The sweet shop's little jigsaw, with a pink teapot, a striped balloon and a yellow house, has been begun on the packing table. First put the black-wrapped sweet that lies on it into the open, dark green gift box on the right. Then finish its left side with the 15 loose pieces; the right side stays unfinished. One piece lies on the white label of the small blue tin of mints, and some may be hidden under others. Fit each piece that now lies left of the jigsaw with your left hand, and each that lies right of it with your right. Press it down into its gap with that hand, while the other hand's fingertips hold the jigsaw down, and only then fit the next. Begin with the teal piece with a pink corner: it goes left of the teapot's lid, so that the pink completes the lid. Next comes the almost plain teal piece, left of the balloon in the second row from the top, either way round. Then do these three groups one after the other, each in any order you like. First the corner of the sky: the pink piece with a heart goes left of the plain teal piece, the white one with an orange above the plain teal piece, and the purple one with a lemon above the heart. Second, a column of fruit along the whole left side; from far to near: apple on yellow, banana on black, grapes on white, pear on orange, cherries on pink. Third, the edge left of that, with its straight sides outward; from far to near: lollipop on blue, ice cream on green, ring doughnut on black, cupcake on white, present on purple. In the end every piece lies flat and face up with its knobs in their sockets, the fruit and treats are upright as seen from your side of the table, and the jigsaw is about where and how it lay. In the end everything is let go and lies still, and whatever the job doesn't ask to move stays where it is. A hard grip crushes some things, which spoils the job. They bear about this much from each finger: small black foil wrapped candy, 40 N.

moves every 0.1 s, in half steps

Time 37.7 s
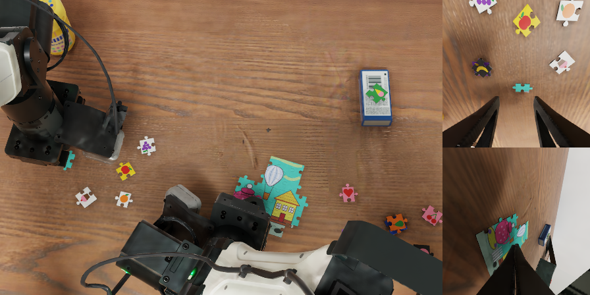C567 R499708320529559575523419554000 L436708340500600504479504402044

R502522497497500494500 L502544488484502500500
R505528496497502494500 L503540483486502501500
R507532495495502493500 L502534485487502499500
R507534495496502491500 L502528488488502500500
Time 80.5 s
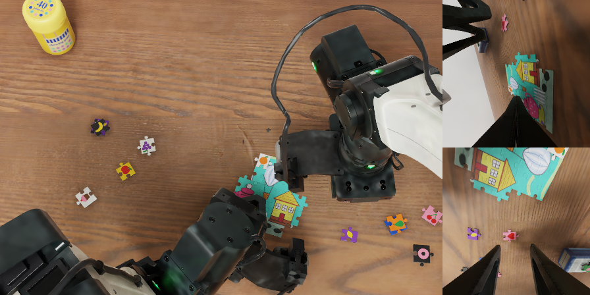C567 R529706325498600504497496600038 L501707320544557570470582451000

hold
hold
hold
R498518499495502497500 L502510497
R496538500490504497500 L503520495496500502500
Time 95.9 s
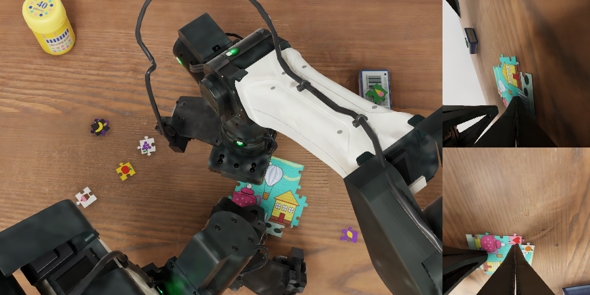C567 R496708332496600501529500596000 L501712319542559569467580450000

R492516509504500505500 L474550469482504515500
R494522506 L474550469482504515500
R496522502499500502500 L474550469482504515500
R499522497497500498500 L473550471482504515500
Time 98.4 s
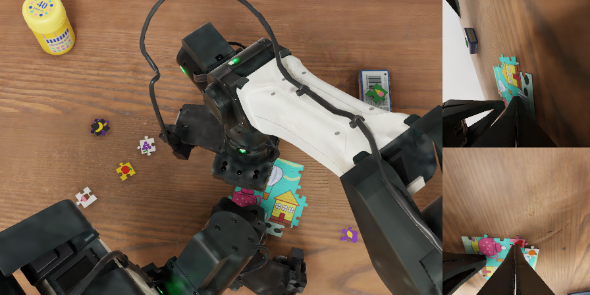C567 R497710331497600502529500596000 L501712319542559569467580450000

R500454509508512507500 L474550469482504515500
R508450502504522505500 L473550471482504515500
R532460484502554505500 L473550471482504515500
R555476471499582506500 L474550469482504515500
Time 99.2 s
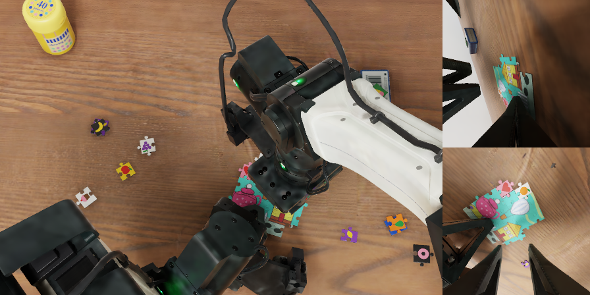C567 R512703320497600503581501559034 L501712319542559569467580450000

R569496463499620506500 L473550471482504515500
R569496463499620506500 L474550469482504515500
R562502468499610506500 L474550469482504515500
R554506473502602505500 L474550469482504515500
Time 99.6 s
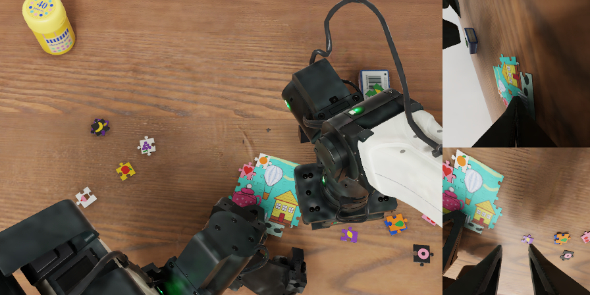C567 R524702313497600504600503508034 L501712319542559569467580450000

R538518482500574504500 L473550471482504515500
R525526489501552503500 L474550469482504515500
R513522498502530501500 L474550469482504515500
R507512499500518500500 L473550471482504515500
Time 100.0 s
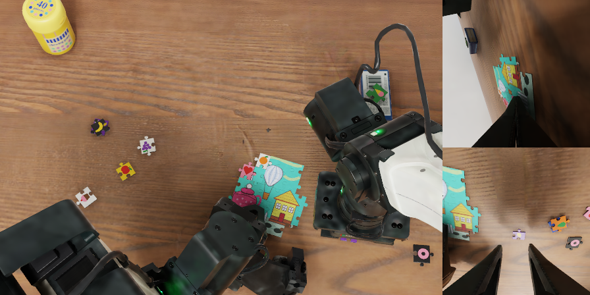C567 R528705310497600504599504484034 L501712319542559569467580450000

R503502506502512501500 L474550469482504515500
R502500508502510501500 L474550469482504515500
R502500508502508501500 L474550469482504515500
R502500508503508499500 L474550469482504515500
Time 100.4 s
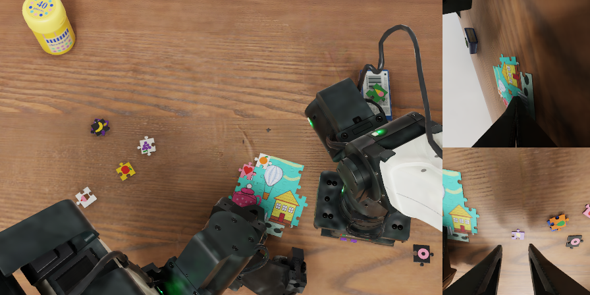C567 R528705310497600504598504482034 L501712319542559569467580450000

R501500507503506499500 L473550471482504515500
R501500507 L474550469482504515500
R502500505 L474550469482504515500
R500502504 L473550471482504515500
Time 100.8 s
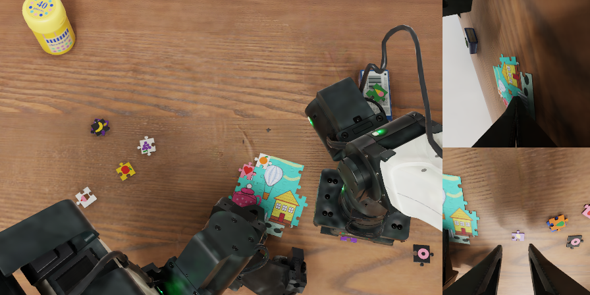C567 R528705310497600505598504479034 L501712319542559569467580450000

L473550471482504515500
L474550469482504515500
L474550469482504515500
L474550469482504515500
R499522502494500499500 L474550469482504515500
R498542503490502497500 L474550469482504515500
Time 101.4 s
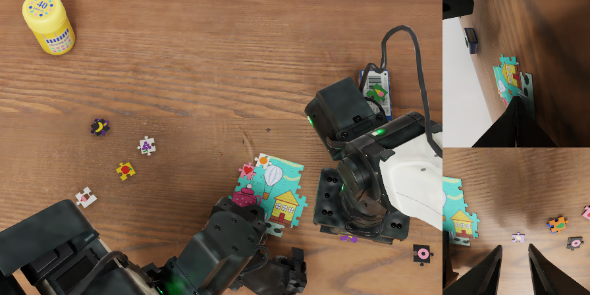C567 R528707311498600505598503479034 L501712319542559569467580450000

R501546498487502495500 L474550469482504515500
R501538494487502495500 L473550471482504515500
R499522497492502498500 L473550471482504515500
R498518499494500499500 L474550469482504515500
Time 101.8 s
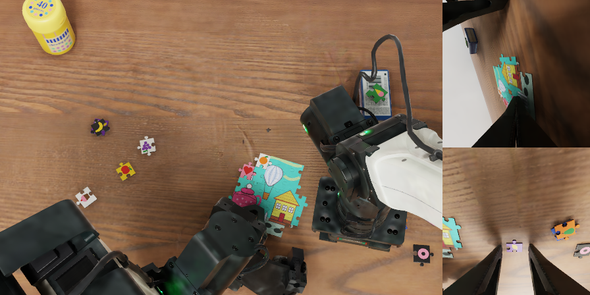C567 R529712309501600498598499478034 L501712319542559569467580450000

R499512502 L474550469482504515500
R498510503 L474550469482504515500
R498510503 L474550469482504515500
R496510502 L473550471482504515500
R499510502 L473550471482504515500
R499510502 L474550469482504515500
R498508503496500500478 L474550469482504515500
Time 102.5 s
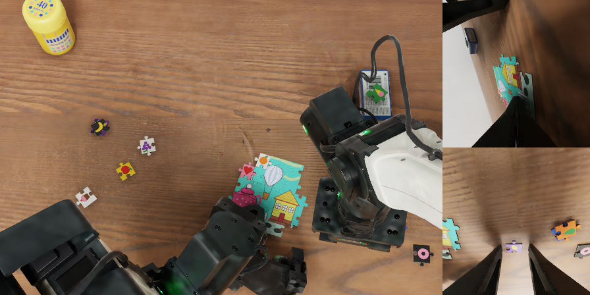C567 R529712309501600498598499478028 L501712319542559569467580450000

R498508503497500501478 L474550469482504515500
R497508501497500501490 L474550469482504515500
R497506498497500501494 L473550471482504515500
R497506498497500501494 L473550471482504515500
R497506498497500501494 L474550469482504515500
R497508498497500501504 L474550469482504515500
R497508498 L474550469482504515500
R497506498 L474550469482504515500
R497506498 L473550471482504515500
R496496502502500501500 L474550469482504515500
R496486507505500503500 L474550469482504515500
R494476510509500505500 L473550471482504515500
R494466515512500507500 L474550469482504515500
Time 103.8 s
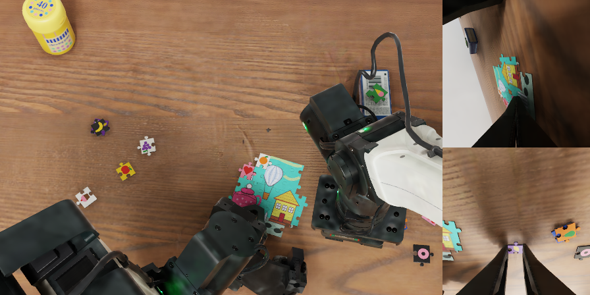C567 R529712310500600499598499478018 L501712319542559569467580450000

R485452522510490506500 L474550469482504515500
R477440528510480503500 L473550471482504515500
R454446545508448502500 L473550471482504515500
R435458558508420502500 L474550469482504515500
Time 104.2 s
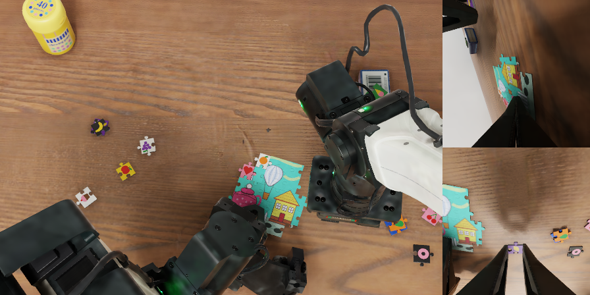C567 R525705317498600503599502488018 L501712319542559569467580450000

R424480558504398498500 L474550469482504515500
R420496549498386495500 L474550469482504515500
R420498549498382495500 L473550471482504515500
R420494551502380497500 L473550471482504515500
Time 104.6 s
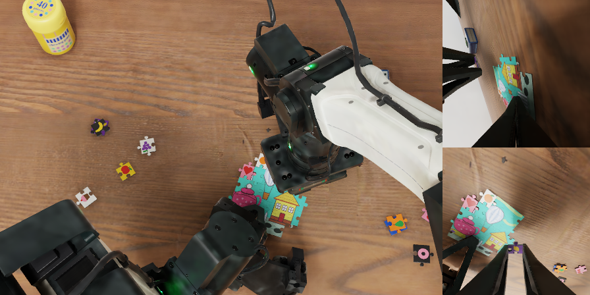C567 R514705327499600502592500539018 L501712319542559569467580450000

R419494550502380497500 L474550469482504515500
R420494549500380496500 L474550469482504515500
R425500543499388497500 L474550469482504515500
R433504538501398498500 L474550469482504515500
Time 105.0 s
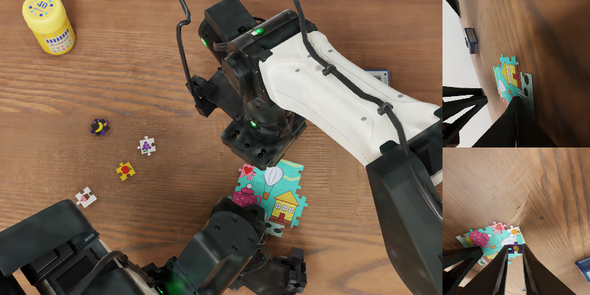C567 R503705336499600501559499581018 L501712319542559569467580450000

R451514521500424500500 L473550471482504515500
R465522505498446499500 L473550471482504515500
R478520494497468498500 L474550469482504515500
R483516490497480498500 L474550469482504515500
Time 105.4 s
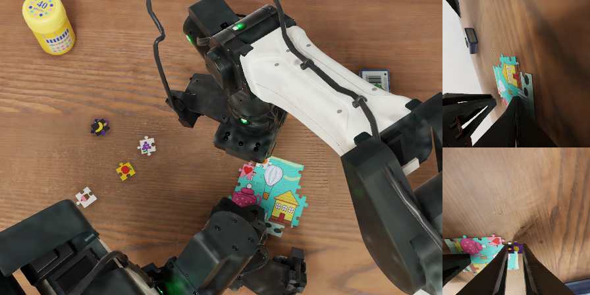C567 R500709339500600500539500592018 L501712319542559569467580450000

R483510490498486499500 L474550469482504515500
R484508488497488501500 L474550469482504515500
R486508488496490500500 L473550471482504515500
R486508488496492500500 L473550471482504515500
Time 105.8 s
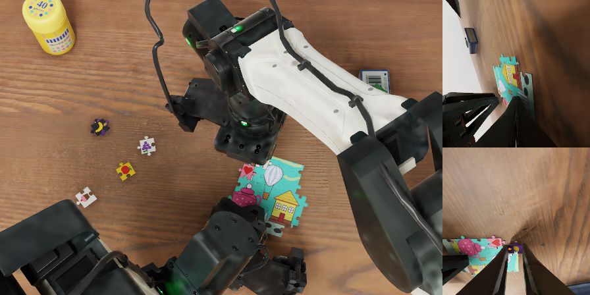C567 R500710338501600499537500593018 L501712319542559569467580450000

R485506489496492500500 L474550469482504515500
R484502491497492501500 L474550469482504515500
R483498493499492502500 L474550469482504515500
R484498491499492502500 L474550469482504515500
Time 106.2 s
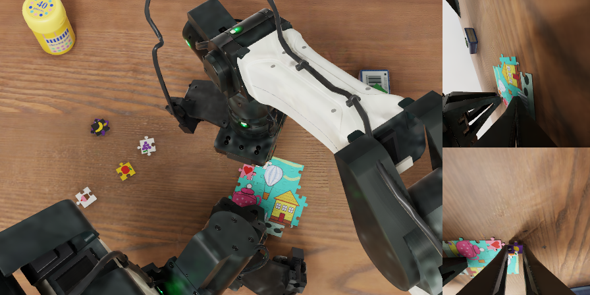C567 R500711338501600499536501593018 L501712319542559569467580450000

R484498491499494502500 L474550469482504515500
R486498492 L474550469482504515500
R489498496 L473550471482504515500
R495498497 L473550471482504515500
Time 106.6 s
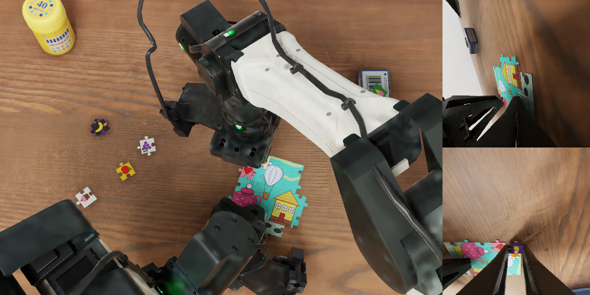C567 R498711338501600499534500594018 L501712319542559569467580450000

L474550469482504515500
L474550469482504515500
L474550469482504515500
L474550469482504515500
R503506495498496499500 L473550471482504515500
R505510491498494499500 L473550471482504515500
R505510491498494499500 L474550469482504515500
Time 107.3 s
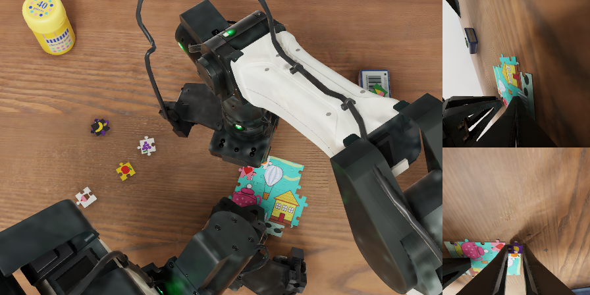C567 R498711338501600499532500595018 L501712319542559569467580450000

R506510490 L474550469482504515500
R507510488 L474550469482504515500
R507510488 L474550469482504515500
R507510488 L474550469482504515500
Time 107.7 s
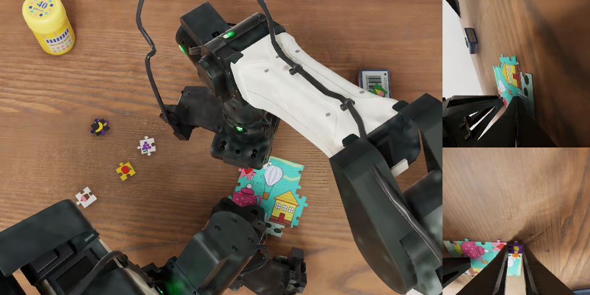C567 R498712337501600498531501595018 L501712319542559569467580450000

R504506493 L474550469482504515500
L473550471482504515500
L473550471482504515500
L474550469482504515500
L474550469482504515500
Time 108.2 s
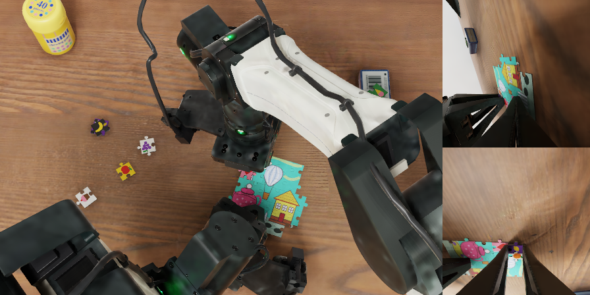C567 R499712336502600498531502595018 L501712319542559569467580450000

R500498500502500501514 L474550469482504515500
R500498500502500501512 L474550469482504515500
R500498496499500502507 L474550469482504515500
R501498494 L473550471482504515500
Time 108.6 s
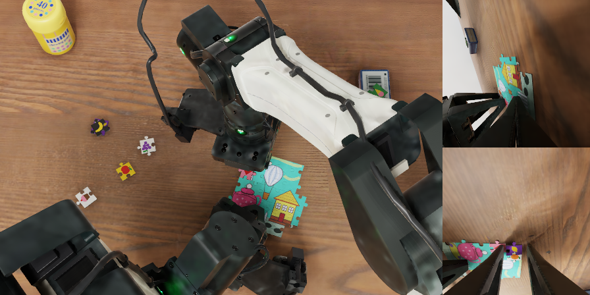C567 R498712337502600499531500595030 L501712319542559569467580450000

R500498496 L474550469482504515500
R499498497 L474550469482504515500
R498490499 L473550471482504515500
R496482502502500504500 L473550471482504515500
R495478504 L474550469482504515500
